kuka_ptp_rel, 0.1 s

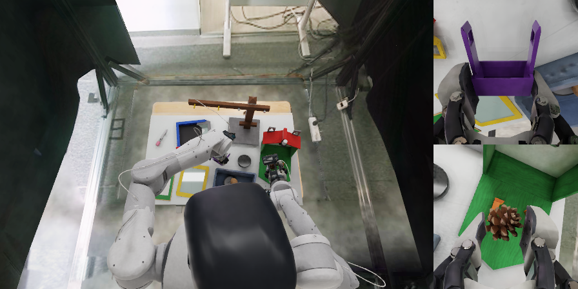R joints -110 -53 75 -126 -80 22 51, 402 -244 98, 79 -2 -62, 15 -96 22, 41. L joints 27 -84 -2 -62 15 19 -72, 446 18 55, 3 -2 -100, -57 -82 0, 65. Camera 29 17 1239, 39 1 -92, 0 -100 -1

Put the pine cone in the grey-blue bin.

R: PTP_REL {A1 1.82, A2 -0.32, A3 -1.00, A4 -1.25, A5 0.34, A6 -2.33, A7 5.17}
R: GRIP(0.0)
L: PTP_REL {A1 -0.79, A2 0.02, A3 1.27, A4 -0.01, A5 -1.15, A6 0.12, A7 0.62}
L: GRIP(24.5)
